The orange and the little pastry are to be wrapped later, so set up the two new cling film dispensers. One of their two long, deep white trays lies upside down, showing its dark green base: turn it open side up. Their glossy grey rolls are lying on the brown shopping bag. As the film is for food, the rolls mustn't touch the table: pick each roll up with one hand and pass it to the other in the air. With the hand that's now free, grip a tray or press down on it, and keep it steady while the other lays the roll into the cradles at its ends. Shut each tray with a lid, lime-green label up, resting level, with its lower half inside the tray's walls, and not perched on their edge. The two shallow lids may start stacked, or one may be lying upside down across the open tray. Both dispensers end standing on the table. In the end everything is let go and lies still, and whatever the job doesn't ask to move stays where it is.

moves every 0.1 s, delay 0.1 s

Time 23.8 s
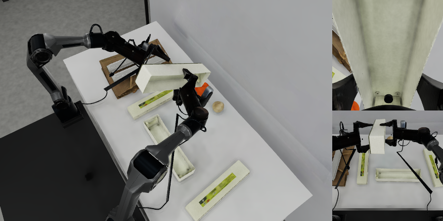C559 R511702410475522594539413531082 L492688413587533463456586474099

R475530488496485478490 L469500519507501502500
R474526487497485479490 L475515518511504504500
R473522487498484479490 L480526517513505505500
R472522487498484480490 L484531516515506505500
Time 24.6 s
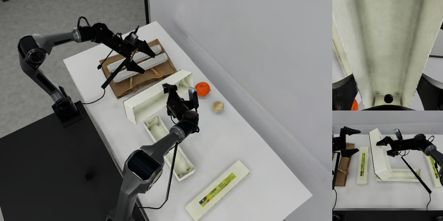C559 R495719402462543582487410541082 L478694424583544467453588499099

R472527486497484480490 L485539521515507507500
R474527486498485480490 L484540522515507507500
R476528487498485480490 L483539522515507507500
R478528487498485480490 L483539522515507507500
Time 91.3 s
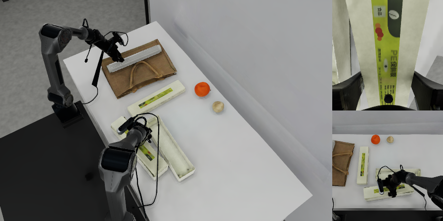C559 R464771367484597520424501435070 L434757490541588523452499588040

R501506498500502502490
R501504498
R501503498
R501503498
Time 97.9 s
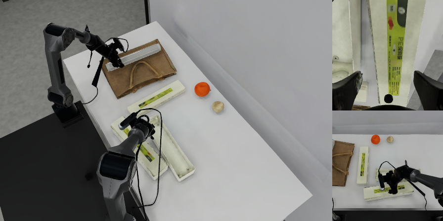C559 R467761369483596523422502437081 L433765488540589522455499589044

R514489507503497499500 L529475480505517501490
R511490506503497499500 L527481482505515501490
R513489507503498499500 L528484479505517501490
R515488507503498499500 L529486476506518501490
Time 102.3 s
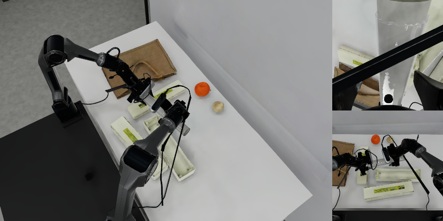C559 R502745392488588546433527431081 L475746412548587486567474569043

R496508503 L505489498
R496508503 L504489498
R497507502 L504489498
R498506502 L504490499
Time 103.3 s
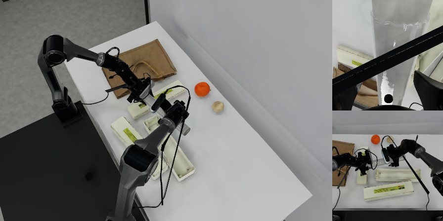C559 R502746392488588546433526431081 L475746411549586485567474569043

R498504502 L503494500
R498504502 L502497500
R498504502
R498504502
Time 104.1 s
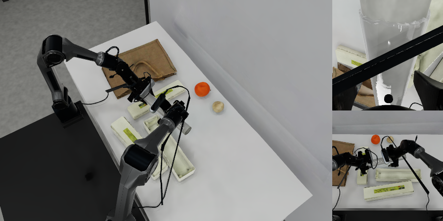C559 R501747392488588546432526431081 L476744411550586486567473569043

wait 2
R498496500499501500500
R496491500498502499500
R497492500
R499492500
R500492499
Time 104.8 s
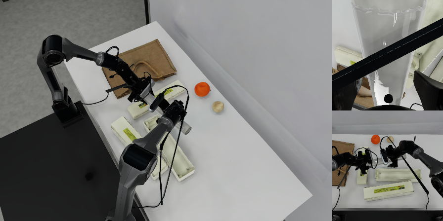C559 R500747393488589544432525432081 L476744411550585486567473569043

R501492499
R501492499
R501492499
R501493499
R501493499
R501493499
R501493498
R501493498
R501493498
R500493498
R501493498
R501493499
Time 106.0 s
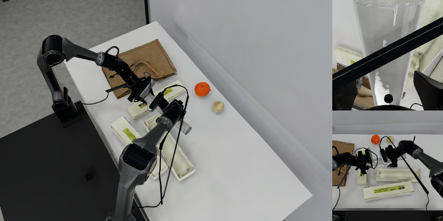C559 R500747393489589544432526432081 L476744411550585486567473569043

R501493499
R501493499
R501494499
R501494499
R501494499
R501495500
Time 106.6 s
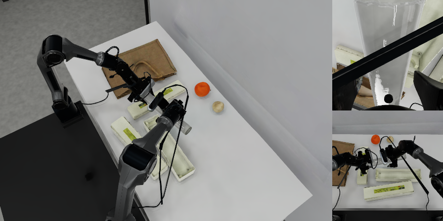C559 R499746393489589544432526431081 L476744411550585486567473569043

R501497500
hold
hold
hold
R501499500500500500460
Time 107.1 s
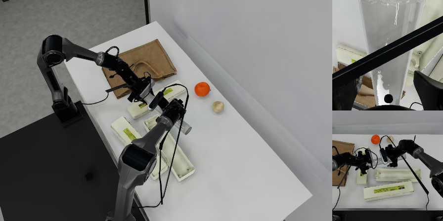C559 R500745393489589544432526431081 L476744411550585486567473569043

R501499500500500500460
R501500500500500500460
R501500500501500500460
R501500500500500500460
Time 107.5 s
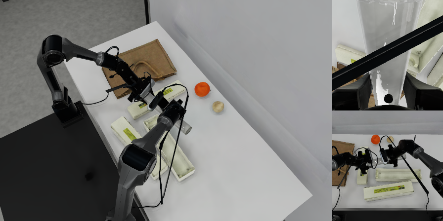C559 R499745393489589544432525431043 L476744411550585486566473570043

R501500500500500500460
R501500500500500500460
hold
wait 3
L500500500500500500540
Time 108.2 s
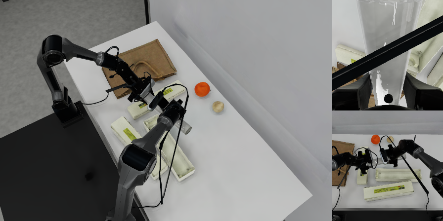C559 R499745393489589544432526431043 L476744411550585486566473570043

L500500500500500500540
L499501500500500500540
L498503499500500501531
L498504499500500501516
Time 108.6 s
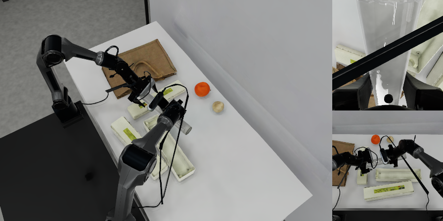C559 R499745393489589544432525431043 L476743411551585486566472570089

L498504500500500501506
L498505500
L498504500
L498504500
R504506493499502501490 L492494502
R508512486496504502490 L486484504
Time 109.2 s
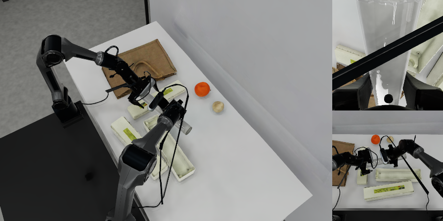C559 R500745392489589544432525431043 L476742411551585486566471569099

R513516474493507503490 L479479505499501503500
R515518465492509503490 L475480505497503505500
R511515468493508503490 L479487505497503505500
R508508466493507503490 L488511500496506507500
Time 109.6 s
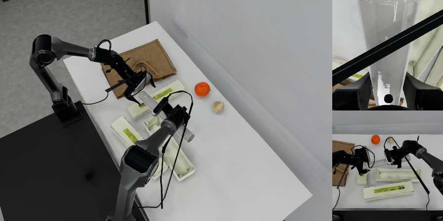C559 R504751385488592538427518434043 L472734412551585484567472568099

R506502465494507503490 L497532496495509509500
R505500461494508504490 L501545493493510511500
R502501459494509505490 L501551491491511511500
R499503458493509506490 L501551490491511510500
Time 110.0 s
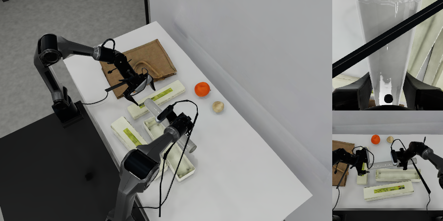C559 R507752374489593534421512440043 L471740411544587476575480563099

R497504460493508506490 L501549491491510509500
R496503471495505504490 L499536493493507507500
R497506476495504503490 L498531493494506506500
R497508480496503502490 L497528493494506506500
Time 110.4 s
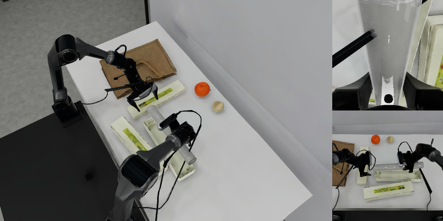C559 R508753363487595530416505447043 L473753410535587466582489556099

R498509481496503502490 L497528493494505506500
R498509482496503502490 L496526494494505506500
R499506486497502501490 L495522495495503505500
R499506491 L496518495496502504500
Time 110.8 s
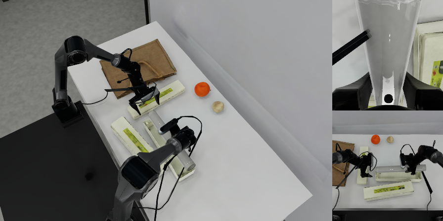C559 R507756358485595526414501449043 L474759408530587461585494552099

R499506495 L496516495497501504500
R499507496 L496516495497500503500
R499509497 L497516495498500503500
R498510497 L497516494498500503500
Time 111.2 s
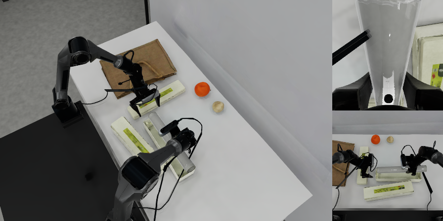C559 R507757357486596526413501450043 L474762407529587459586496551099

R498510497 L497515494499500503500
R497509497 L496513495
R497507497 L496510497
R497506497 L495509498
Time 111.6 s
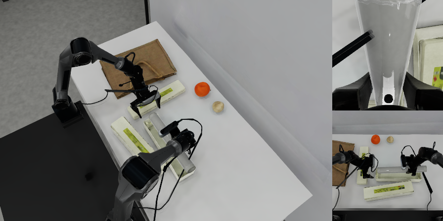C559 R508758357487596526413501450043 L475764406528587459586496551099

R497505498 L495509498498500503500
R497505498 L495509498498500503500
R497505498 L495509498498500502500
R497505498 L495509498
R497505498 L494509498498500503500
R497505498 L494509498499500503500
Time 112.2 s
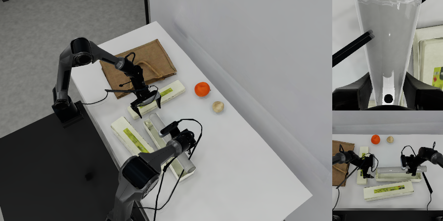C559 R507759356486596526413501450043 L475764406529586459586495551099

R498503498 L494510499499500503500
R499501499 L494509499499500503500
L493509498499500503500
L494510498499500503500
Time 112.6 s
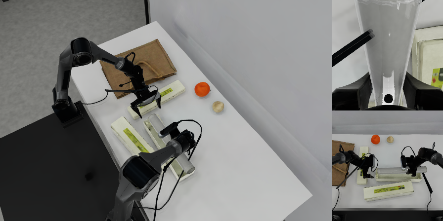C559 R507759356486596525413500450043 L475764406529586459586495551099

L494510499499500503500
L493509499499500503500
L497514490498500504500
L500518481498500505500
L500517483498500505500
L501519485498499504500
L501521489498498503500
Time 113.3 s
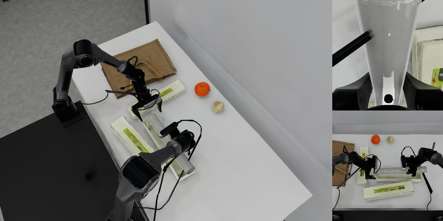C559 R507759356486596525413500450043 L476766402527587458587497549099

L501522490499498503500
L500521491499499503500
L499518492
L498516494
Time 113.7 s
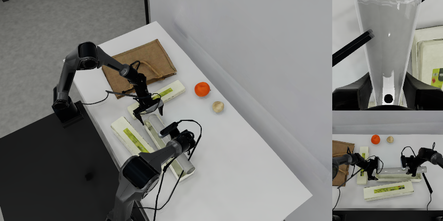C559 R507760356486596525413500450043 L478770399527587458586498551099

L498516494
L498516494
L498516494
L497515495
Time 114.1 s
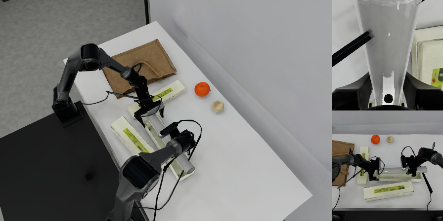C559 R507760356486596525413500450043 L479773398527587458586498551099

L496513496
L496510498
L495509498
L495509498
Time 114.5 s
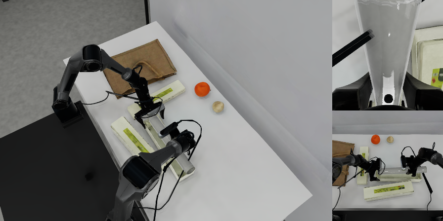C559 R507760356486596525413500450043 L479774397527587458586498551099

L495509498
L494509498
L495509498
L494509498
L494509498
L494509498
L494509498
L494509498
L495507499
L496505499
L496503499
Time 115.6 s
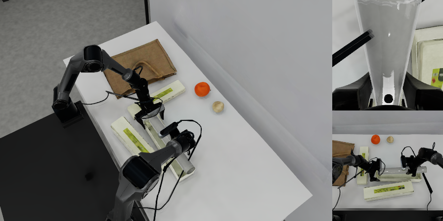C559 R507760356486596525413500450043 L479776397526587458586499551099

L497502499
L497502499
L497502499
L497502499
L497502500
L497502500
L497502500
L497502500
L497501500
L497502500
L497502500499500501460
L497501500499500501460
L497501500500500501460
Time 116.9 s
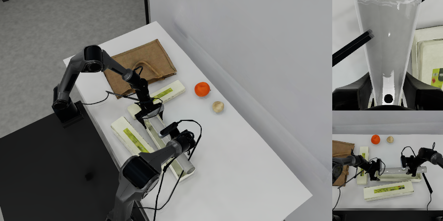C559 R507760356486596525413500450043 L479776397526587458586499551086

L497501500500500501460
L497501500500500501460
L497501500
L497501500
L497501500
L498501500
L498501500
L498501500
L498501500
L498501500
L498501500
L498501500
L498501500
L498501500
L498501500
R497507504 L498501500
R495514507501500501490 L498501500
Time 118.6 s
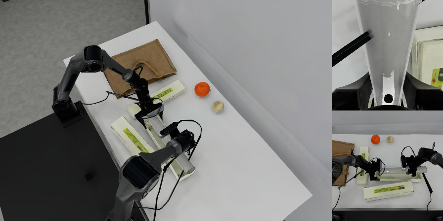C559 R507760356486596525413500450043 L479776397526587458586499551086

R494519508
R494520508499500500490
R494519507
R495519506
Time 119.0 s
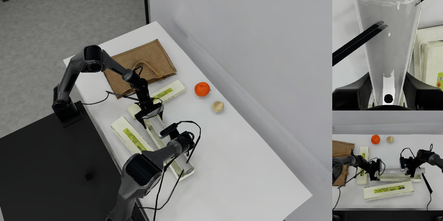C559 R506765358485595526413500451043 L479776397526587458586500551086

R496517505
R496516505
R496513505501499500490
R496511505502499501490
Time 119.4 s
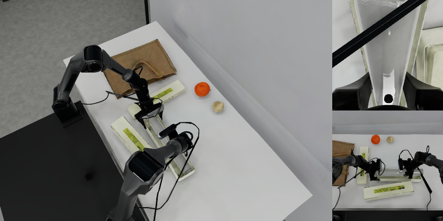C559 R505770359486596525413500452043 L479776397526587458586500551086

R496512504503499502490
R496514503504499503490
R495516503505499504490
R495516503505499504490
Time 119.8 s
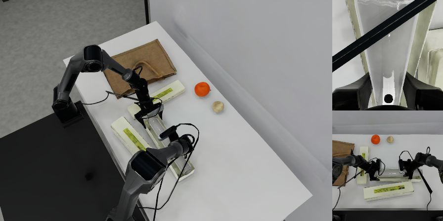C559 R505772359484594529413500451043 L478776397525587458586500551086

R495515503503499503490
R496518502
R496521502501499502490
R496523501
